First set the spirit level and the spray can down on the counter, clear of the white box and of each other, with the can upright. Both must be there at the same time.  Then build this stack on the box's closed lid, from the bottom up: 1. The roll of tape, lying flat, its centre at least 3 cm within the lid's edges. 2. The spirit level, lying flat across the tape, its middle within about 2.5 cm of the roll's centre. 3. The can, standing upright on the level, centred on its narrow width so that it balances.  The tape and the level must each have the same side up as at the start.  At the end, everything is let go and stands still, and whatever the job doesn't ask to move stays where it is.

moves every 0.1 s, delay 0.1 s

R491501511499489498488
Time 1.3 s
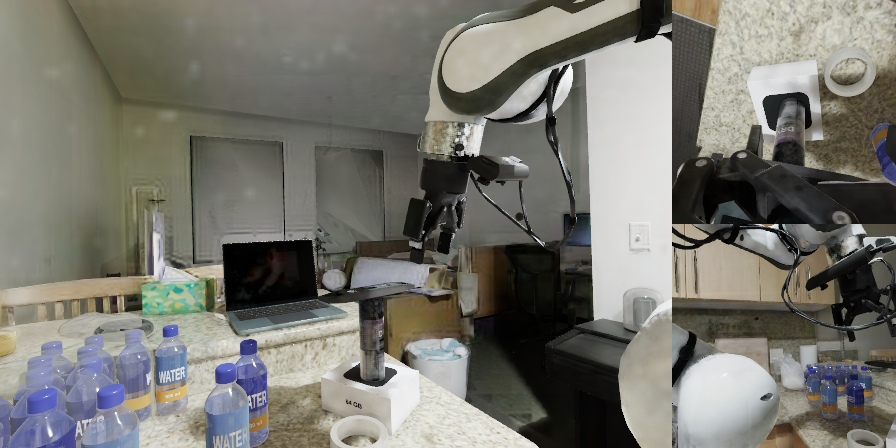C500 R539520387489596525428510431088e613474272

R483501522498478496488
R476501532496465493490
R473500540495457491500
R473499544495453489500
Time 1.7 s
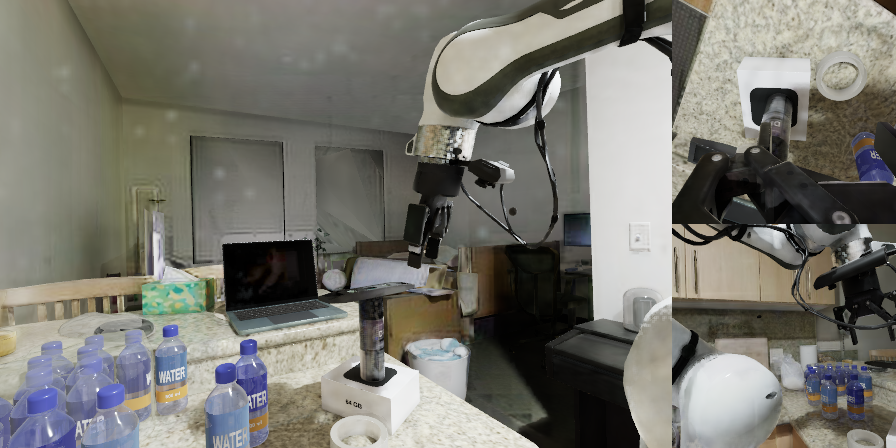C500 R535521390486597521445510417076e613470279

R473498545496452488500
R475497544496451488500
R478496541496451487500
R479495540496451487500
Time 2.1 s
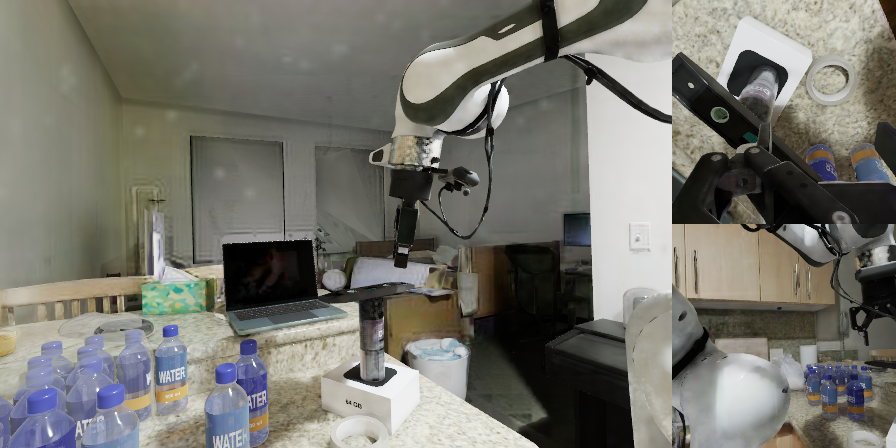C500 R527522400486599511490509401076e609461297

R479495541496451487500
R478495543496454487500
R476495545496457488500
R482495535497471490500
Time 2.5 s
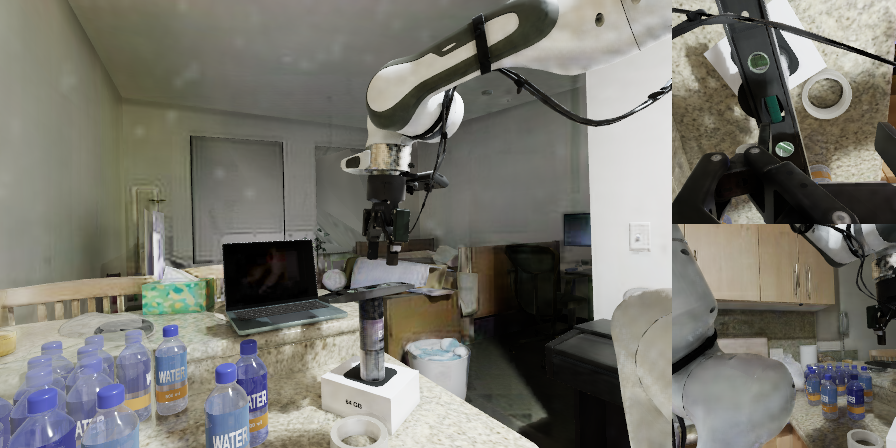C500 R521523409493600503538505408076e599455312

R488494523498483493500
R494493512498492497500
R498492505498496499500
R500491502498498500500
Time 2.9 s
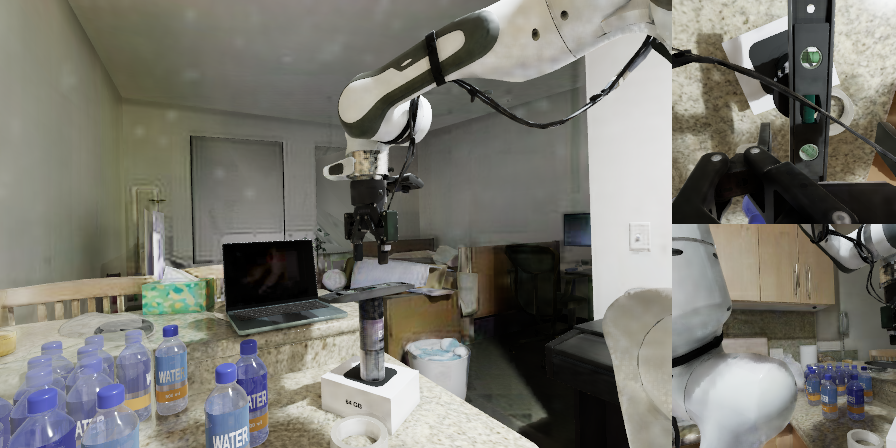C500 R517524416501600502554501416076e589453319

R500492500498498501500
R500493500
R500494500
R500494499
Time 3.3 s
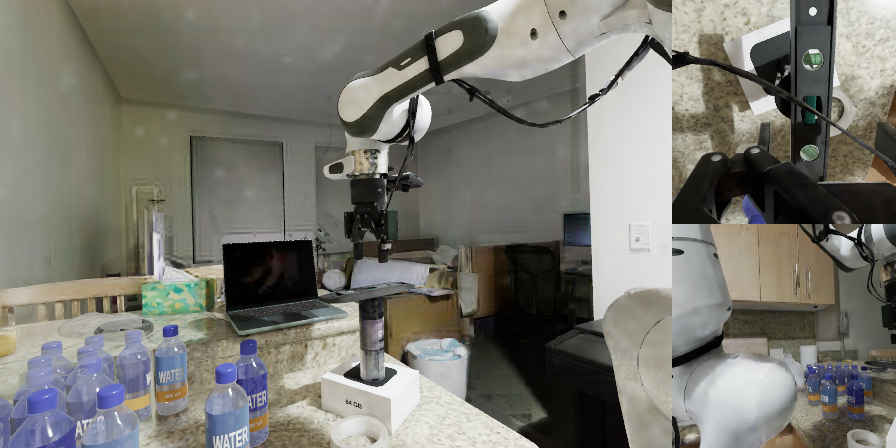C500 R517523417501600502555501416076e589453319

R499494499
R499494499
R499494499
R499494499
R499494499
R499494500
R499496500
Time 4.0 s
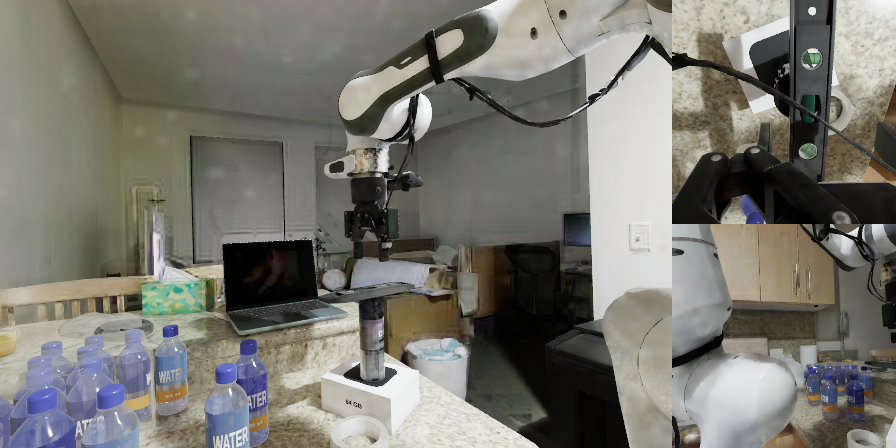C500 R517522416500600501555501417076e589453320

R499498501
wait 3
R499516501
R499532502
R499541502
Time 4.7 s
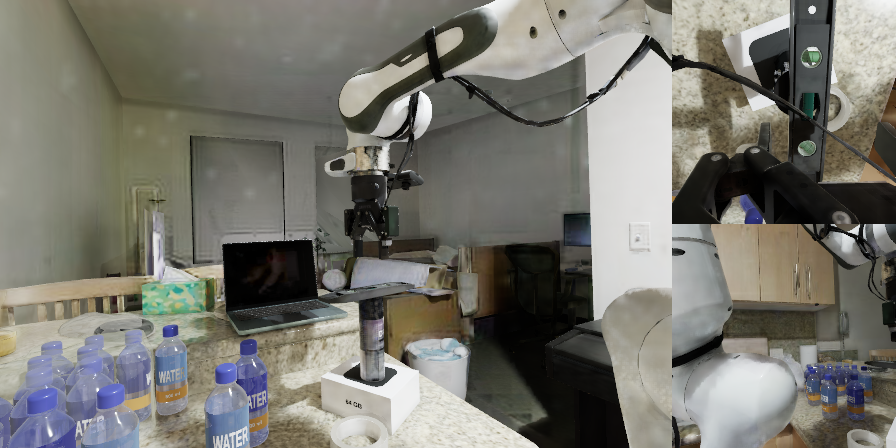C500 R517522416500600500556500417076e589453320

R498545502
R497540502
R497534501
R497523501
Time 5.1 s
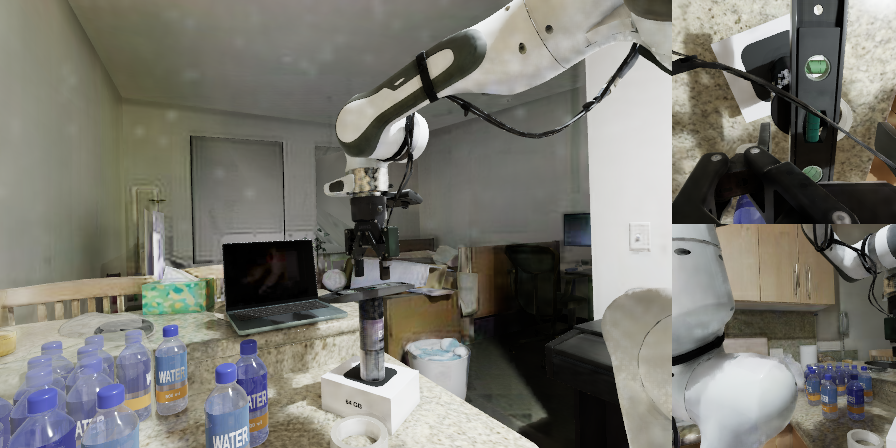C500 R518533417502600498556498417076e587453321

R497514501502500503500
R497508501502500503500
R497506502502500503500
R497506502502500503500
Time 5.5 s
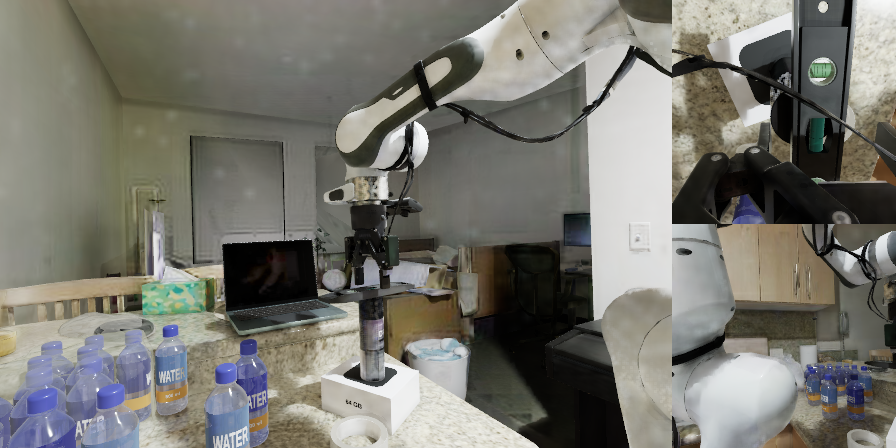C500 R517536416502600498555497417076e586453321

R497506502502500502500
R497506501502500502500
R497506501502500502500
R497506501502500502500
R497506501502500502500
R497506501502500502500
R498505501
R499503500
hold
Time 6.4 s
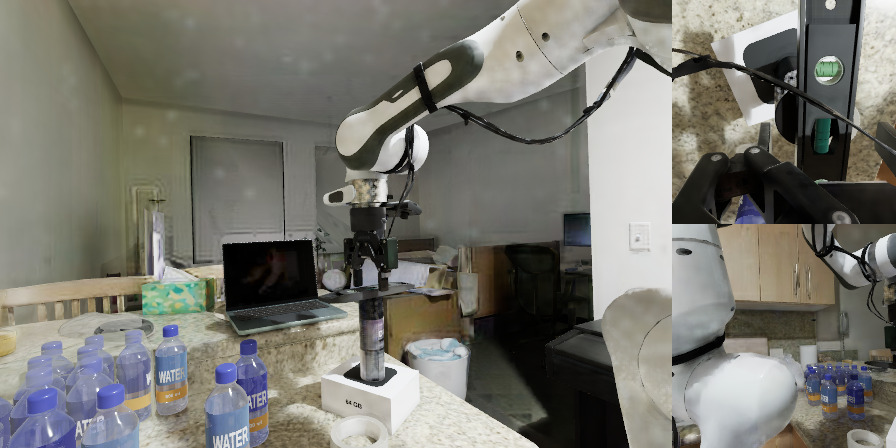C500 R517537417501600499556499417076e586453321

hold
hold
hold
hold
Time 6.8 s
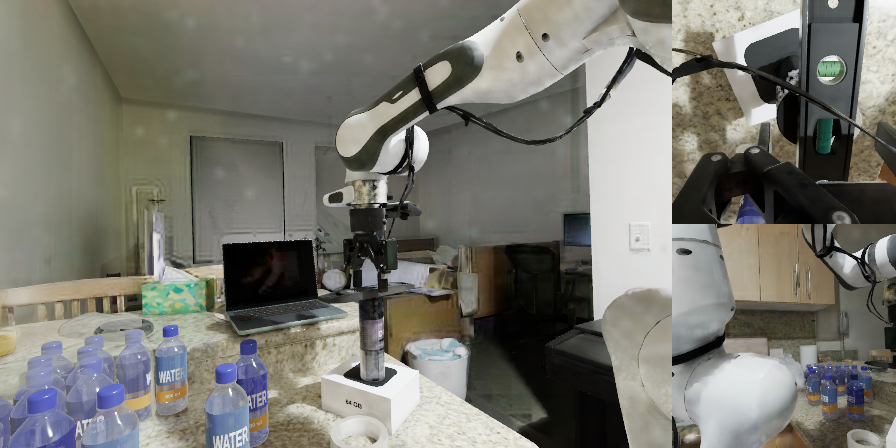C500 R516538417501600500556499417076e586453321

R502500499
R501499499
hold
hold
hold
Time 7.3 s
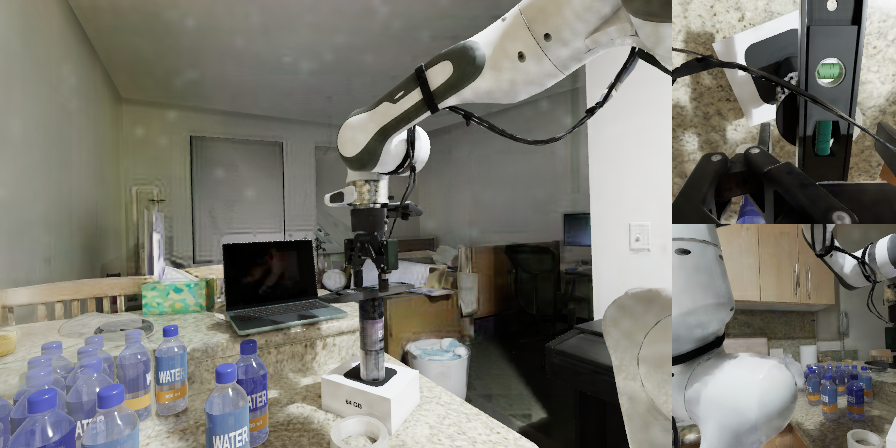C500 R517538417500600500555500417076e587453321

hold
R500500499500500500460
R500500499500500500460
R500500499500501500460
R500500499500501500463
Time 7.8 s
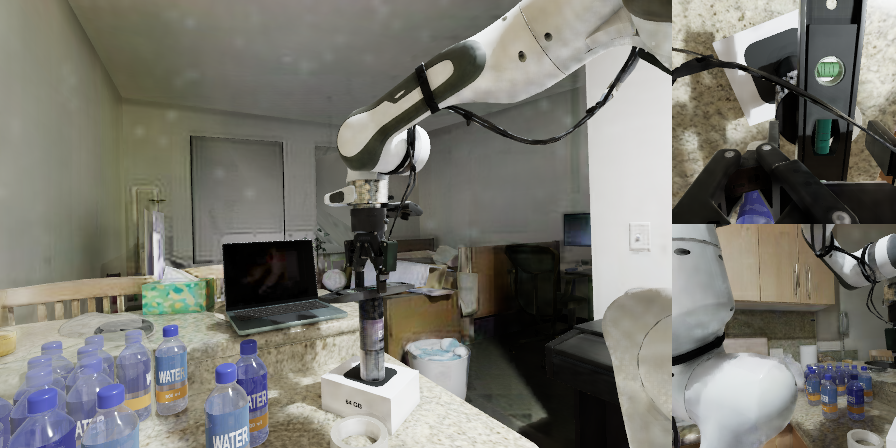C500 R517538417500600500556500417060e587453321

R500500500500501500473
R500500500500501500483
R498486500500500500489
R496472501500500500490
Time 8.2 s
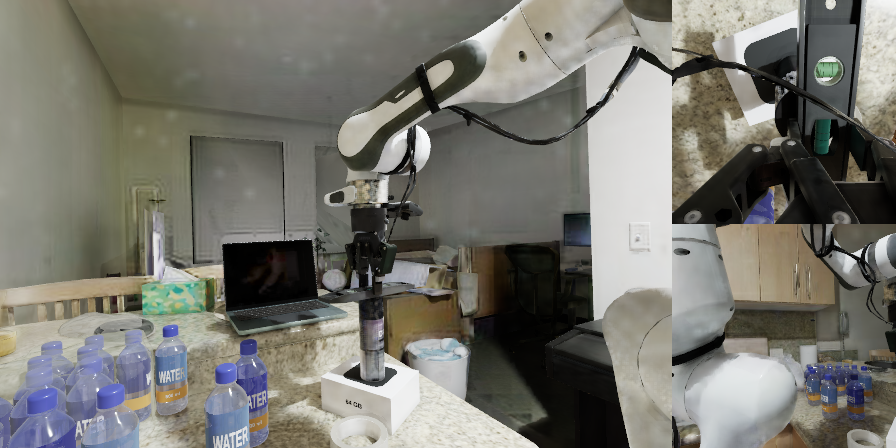C500 R517538417500600500556500417038e587453321

R478465505500500500490
R461462508
R439480513
R422501518498501496490
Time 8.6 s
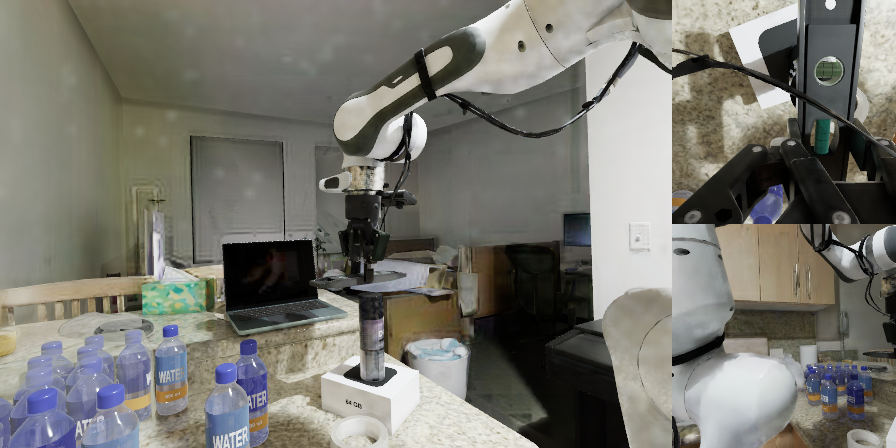C500 R511530418496600502556504417038e584453322

R414523522498501494490
R410538526499501493490
R413549530500502494490
R417556530501502494490
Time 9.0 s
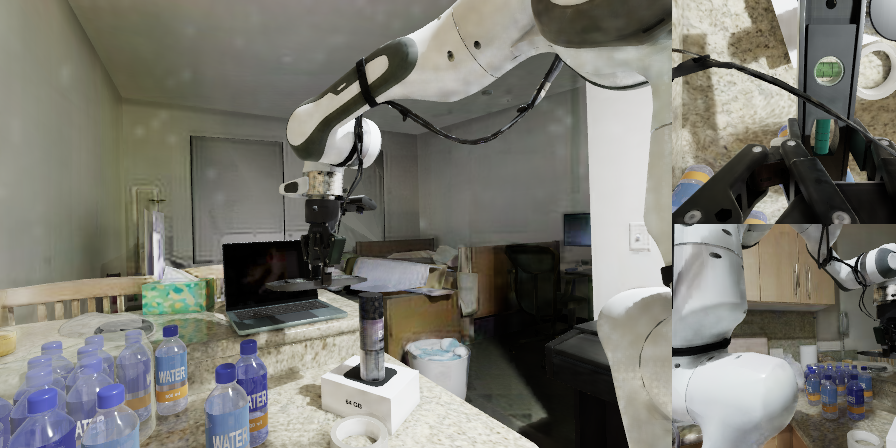C500 R488534420495600499557502418038e567454328

R429565528501501495490
R438572525501501496490
R456580521501500497490
R470586518
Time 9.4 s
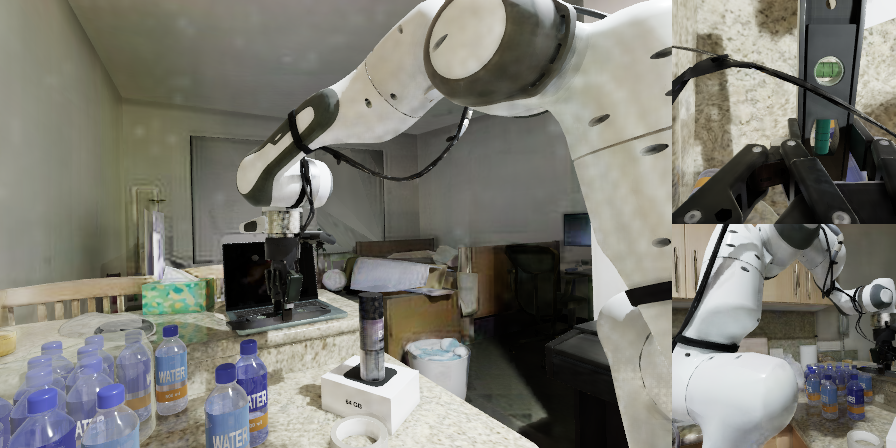C500 R469554425498600499555500417038e545461335

R483588514
R490588510
R494576506
R495563503
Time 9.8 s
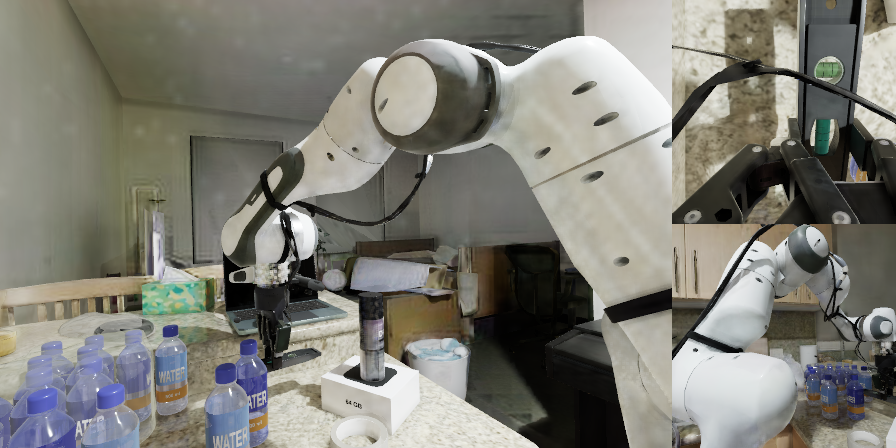C500 R464581428500600500554500416038e533470341

R495544502
R494530502
R494518501
R495511501
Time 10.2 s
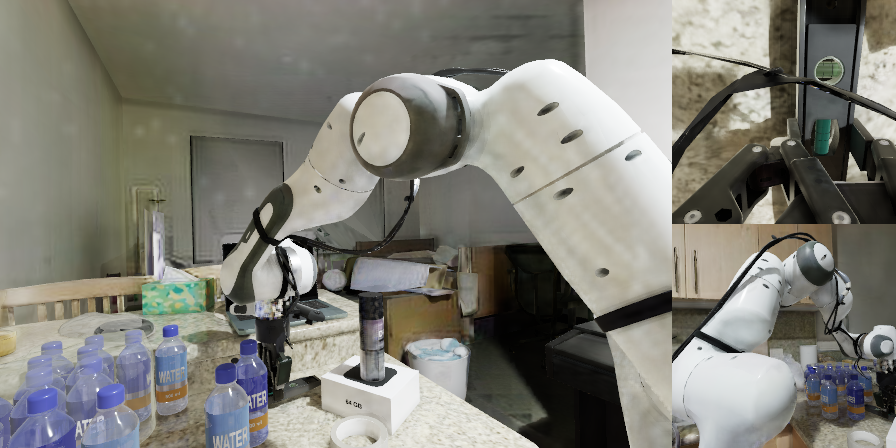C500 R464595429500600500554500416038e528475344

R495508500
R495507500
R495506500
R496506500
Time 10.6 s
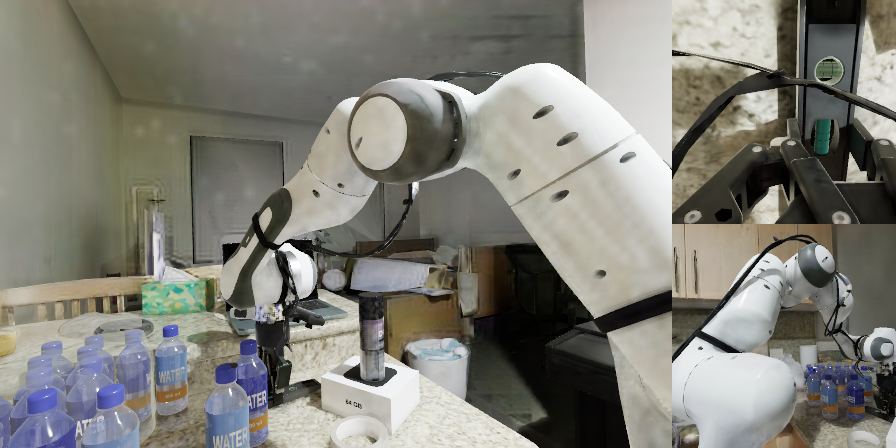C500 R464597429500600500554500416038e527476344

R496505500
R496504500
R496504500
R496504500
R496504500
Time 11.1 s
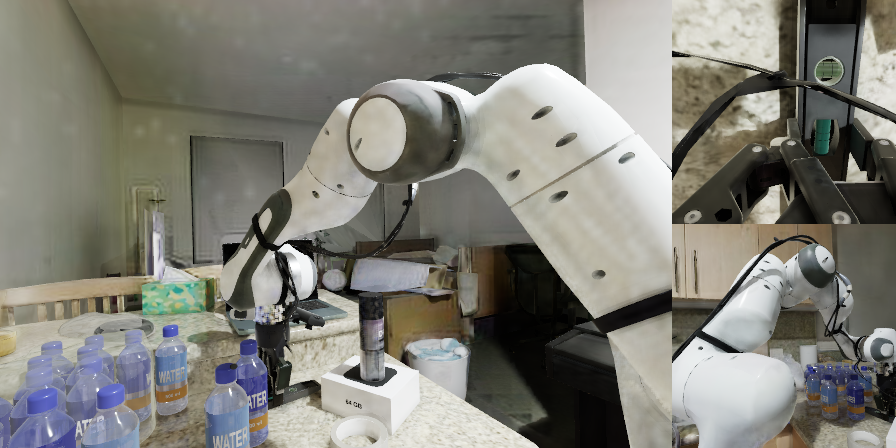C500 R464597429500600500555500416038e527476345

R497503501
R497502501
R497502501
R497502501
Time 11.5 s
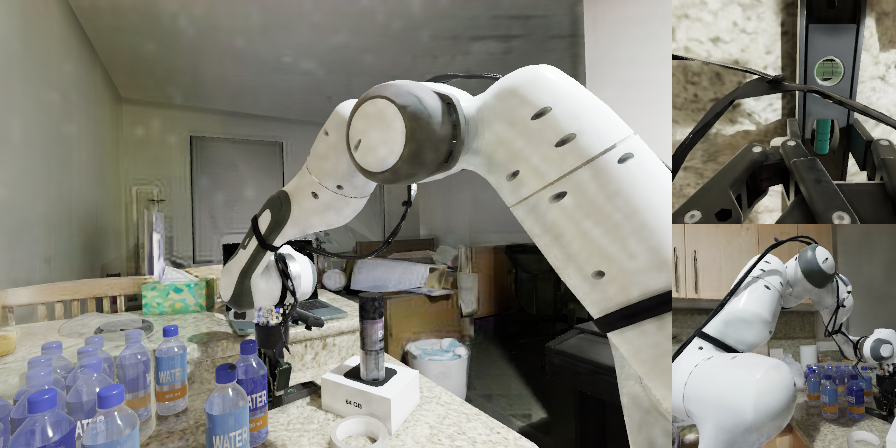C500 R463598428500600500556500417038e527476345

R498502501
R499502501
hold
hold
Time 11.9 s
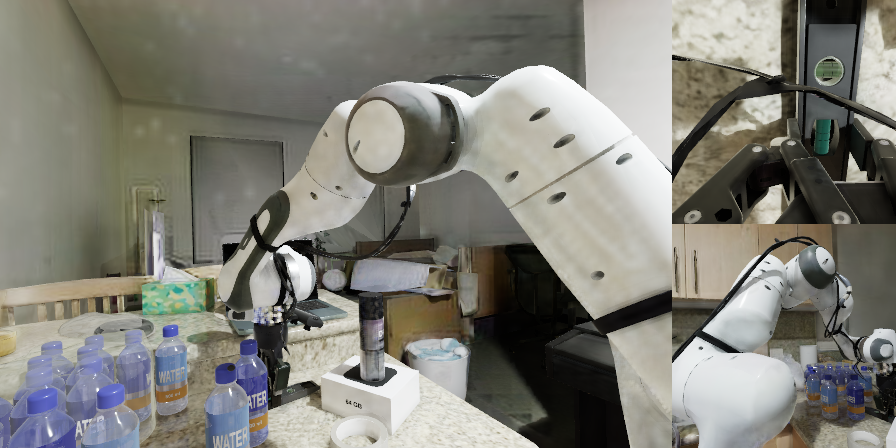C500 R463598429499600500556500417038e527476345

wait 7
R501502500500501499539
R501502500500501499539
R501502500500501499538
R500498500500501500528
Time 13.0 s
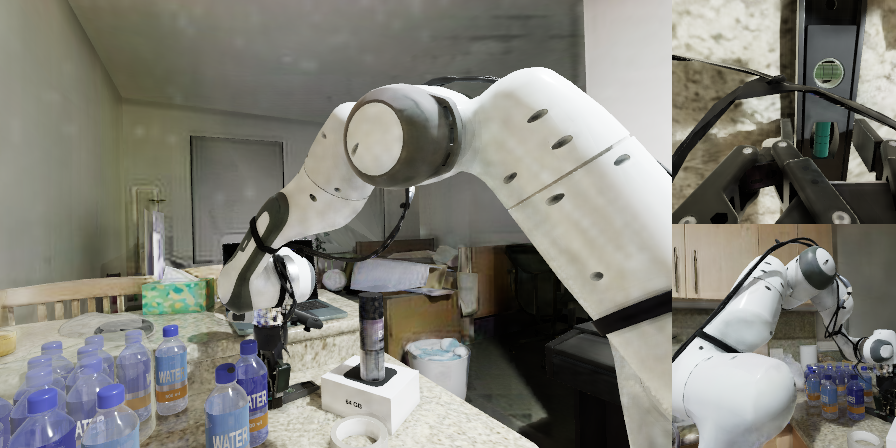C500 R463599429500600500556500417052e526477345

R499477501500501501519
R499460500500500501510
R501435499500499500500
R505414496499498500500
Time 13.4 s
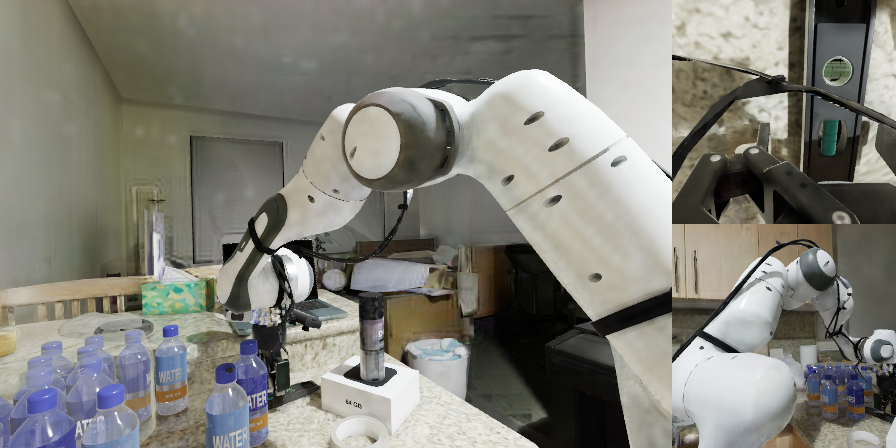C500 R461597430499600500556501417077e526477345

R515401493500497499500
R523396491500497498500
R538401488500496498511
R548408485500496497511
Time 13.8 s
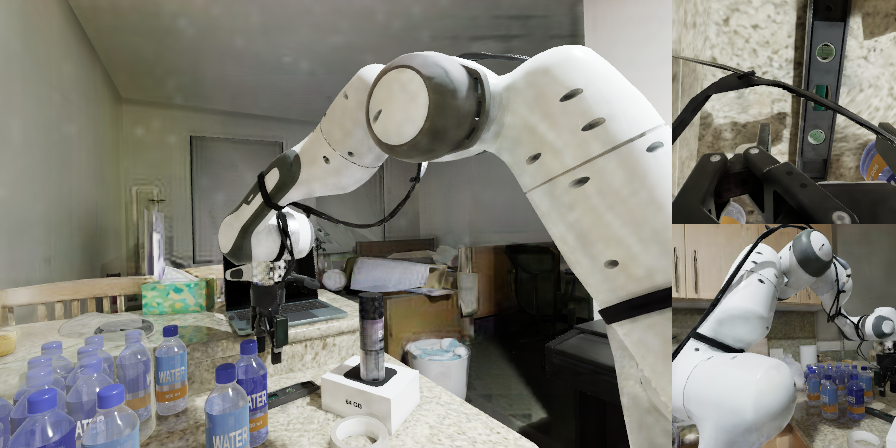C500 R461573431498600500559502420077e534469342

R561419483500496497510
R571428480499495498500
R581439477499494498500
R588447475499494498500
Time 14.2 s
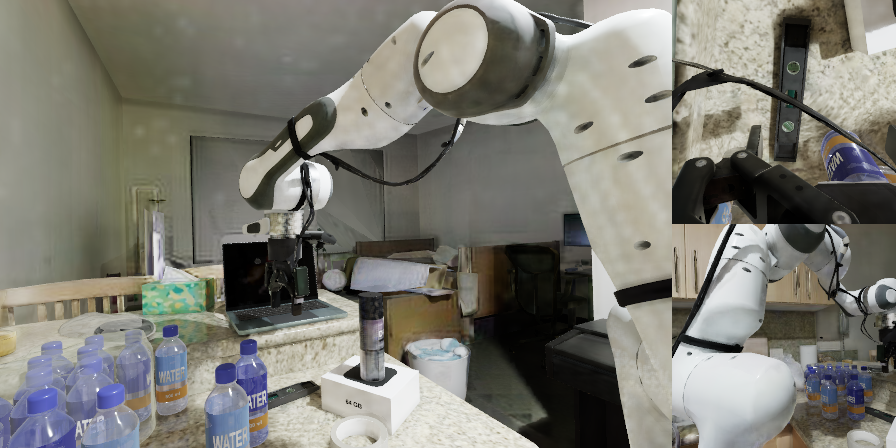C500 R473550430499600501562501422088e547461337

R592453472499494499500
R593457470499493499500
R590466469499494499500
R587474469499494500500
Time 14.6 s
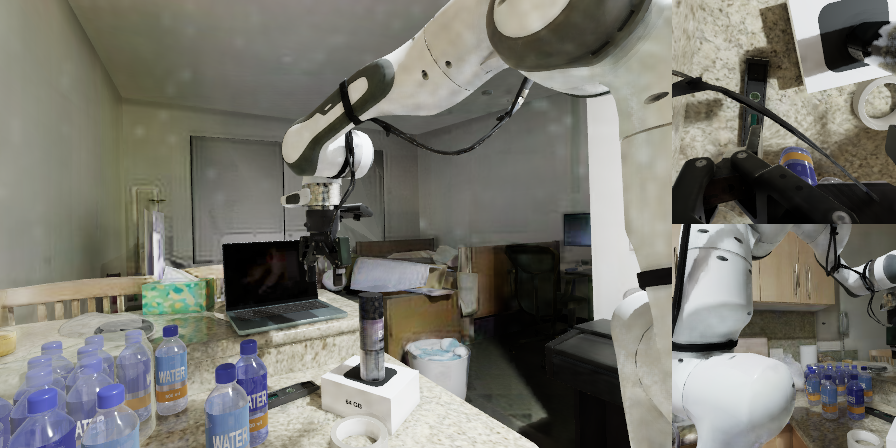C500 R496536428500600501565501424088e564455330

R569496472499495500500
R552516475499495499500
R534520479500496499500
R520517484501497498500
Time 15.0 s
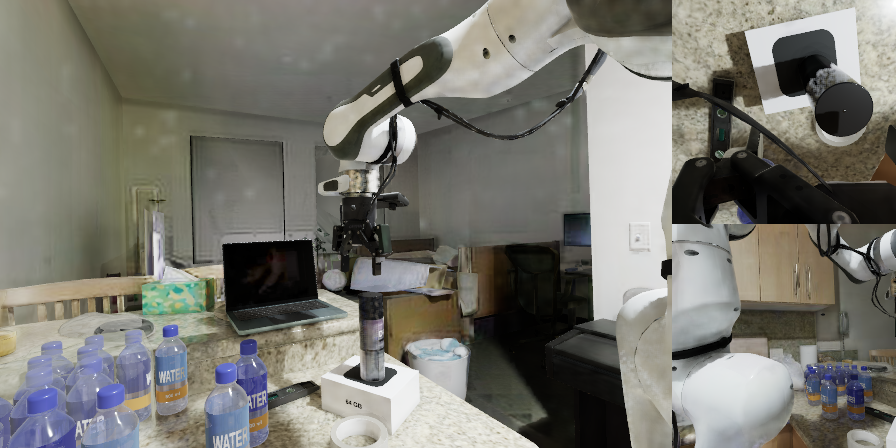C500 R513532423499600499567500426088e577452323

R512510490502497499500
R509504493502498499500
R509501494502498500500
R509500494502498500500
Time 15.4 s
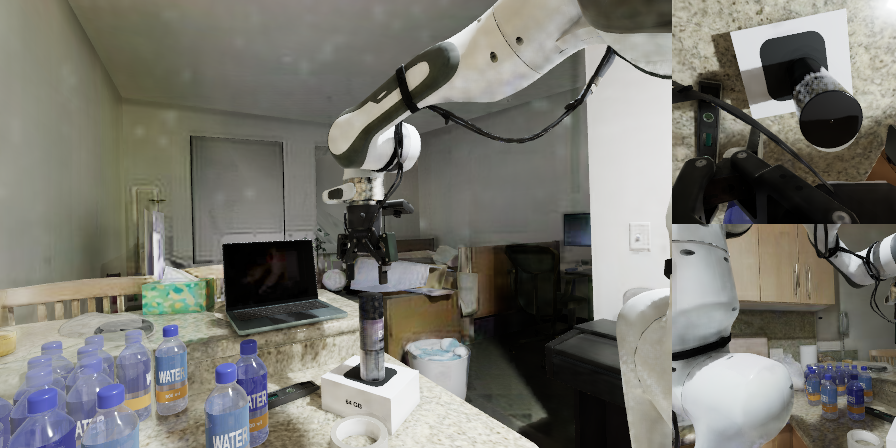C500 R515536422500600498568499427088e579452322

R509500494502498500500
R509500494502498500500
R509500494502498500500
R508500494
R505500494
R503500496
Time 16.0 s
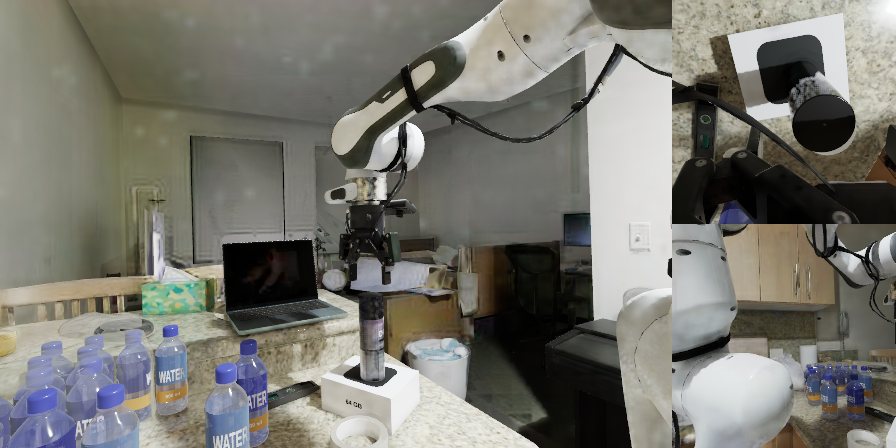C500 R517536421500600499569499427088e581452321

R500500498
hold
R498501501
R498501502
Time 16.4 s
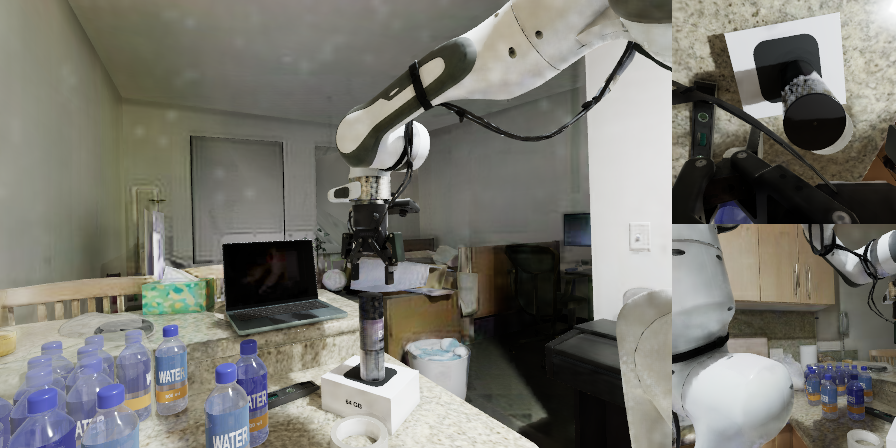C500 R518536420499600500569500428088e583452320

R498501502
R498501502
R499501502
R499501502
R499501502
R499501502
R499512503
R500524503
R500530502
R500531502
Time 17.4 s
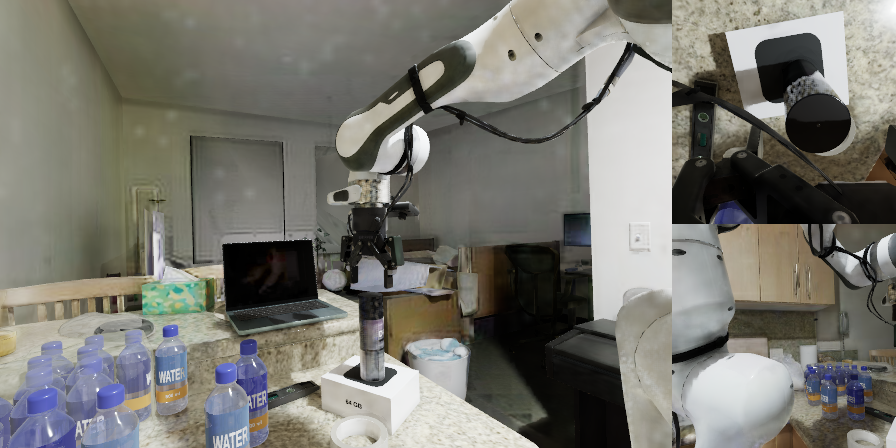C500 R517538420499600500570501428088e583452320

R500528502
R499524502
R499516502
R499509502
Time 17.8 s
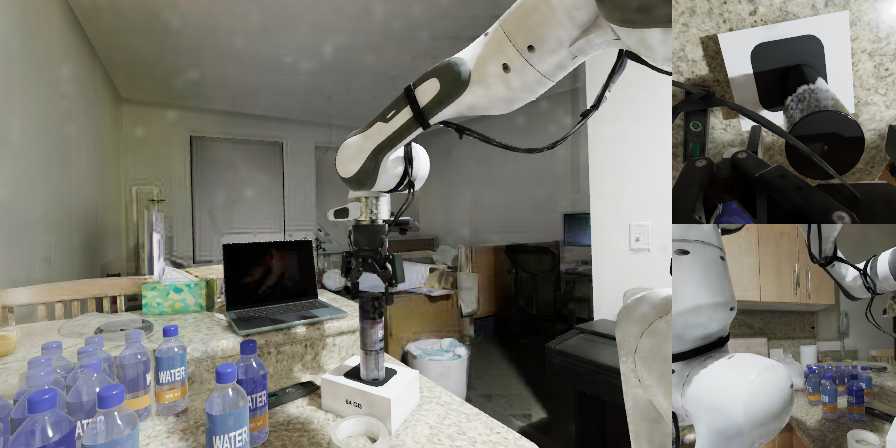C500 R517546419500600500569500428088e582452321

R499504503
R499501503
R499501503
R499501502
R499501502
R499501502
R499501502
R499501502
R499501502
R499500502
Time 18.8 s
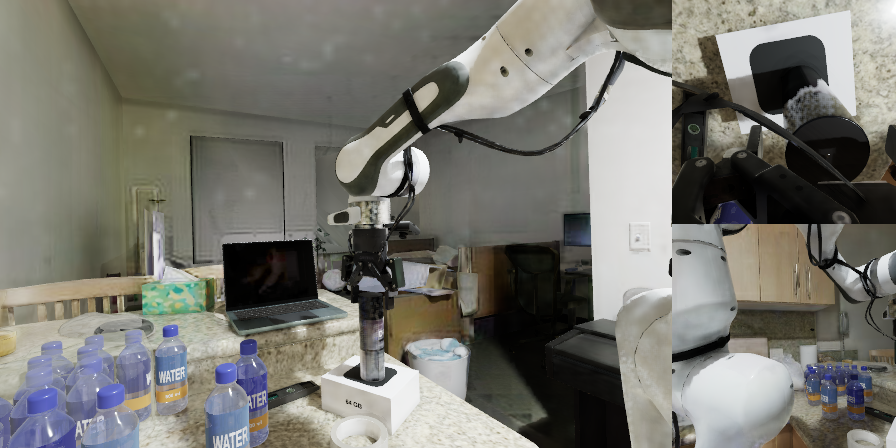C500 R517548419500600500569500428088e581452322

R499500502
R499499502
R498498502
R498498501
R498498501
R498498501500500500460
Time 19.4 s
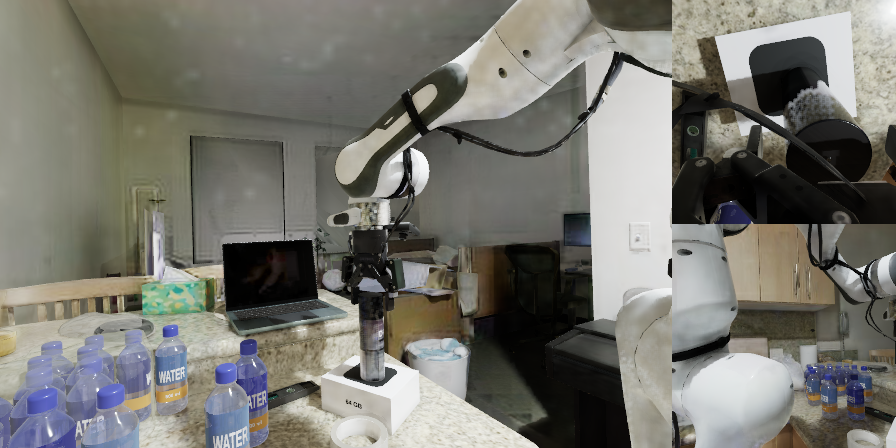C500 R518548420500600500569500428088e581452322

R498498501500501500460
R498498501500501500460
R498498501500501500464
R498498501500501500474
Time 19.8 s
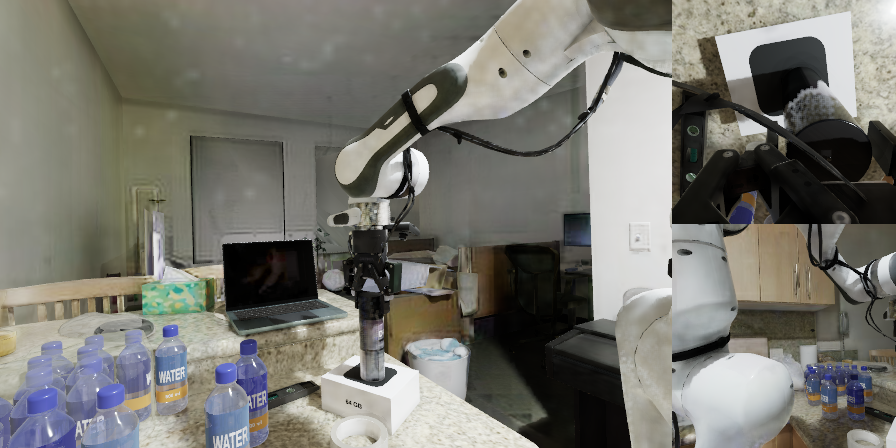C500 R518548420500600500569500428061e581452322

R498498501500501500484
R501486499500500500489
R504475498500500500489
R523469486500499500489
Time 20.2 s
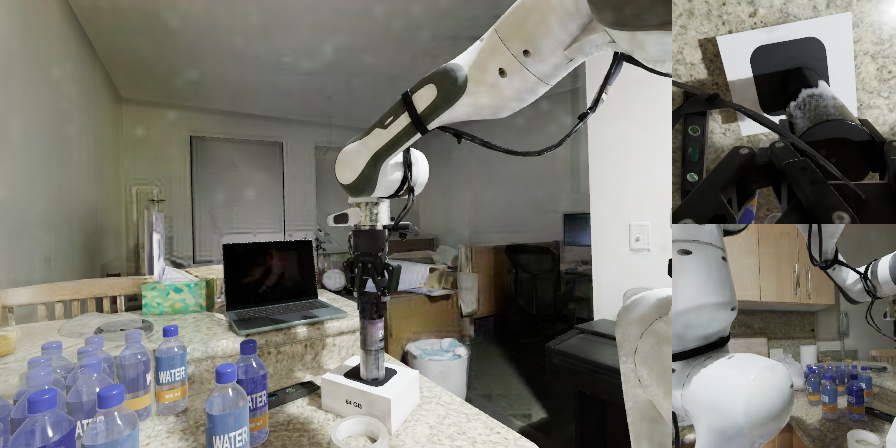C500 R517548420500600501569501428051e581452322

R543467473499498500490
R565473459499496500490
R578481449499495501490
R577501446500494501490
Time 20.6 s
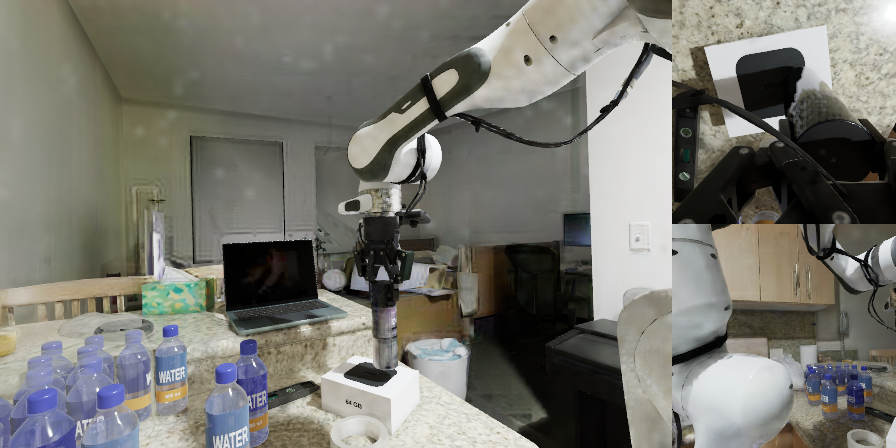C500 R527541417501600500570499428051e588453317

R570518446500494502490
R548541456501494502490
R529558468500494501490
R513558481501494501490
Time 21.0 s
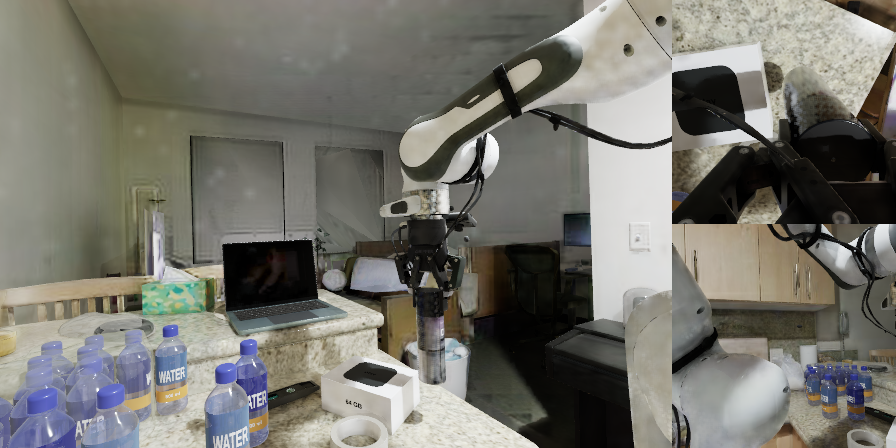C500 R545546406501600499572499430051e603457305

R505552489501495500490
R503537495502496500490
R503525498502497500490
R503516500502497500490
